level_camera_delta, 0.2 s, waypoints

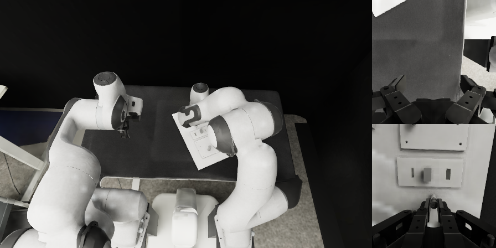R 66 1124 628, -1 100 0, -90 -1 -43, 12. L -245 859 458, 0 100 1, -3 1 -100, 85. Camera 1177, 1 88 48, 100 -1 0

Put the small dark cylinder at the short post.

R503501497500503499488
